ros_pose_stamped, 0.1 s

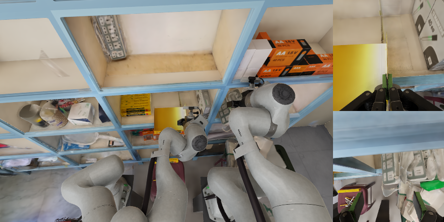R 350 -357 271, 47 -1 -89, 1 -100 2, 87. L 378 -111 83, 73 7 -68, 8 -100 -2, 3. Camera -128 -15 984, 53 3 -85, 3 -100 -1
right_pose: {position: {x: 0.3502, y: -0.3571, z: 0.2715}, orientation: {x: 0.971, y: 0.008, z: 0.240, w: 0.006}}
right_gripper: {position: 0.0869}
left_pose: {position: {x: 0.3775, y: -0.1115, z: 0.0826}, orientation: {x: -0.916, y: -0.034, z: -0.400, w: 0.026}}
left_gripper: {position: 0.0030}

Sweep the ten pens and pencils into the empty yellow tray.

right_gripper: {position: 0.0876}
left_pose: {position: {x: 0.3404, y: -0.1086, z: 0.0812}, orientation: {x: -0.917, y: -0.034, z: -0.397, w: 0.017}}
left_gripper: {position: 0.0004}
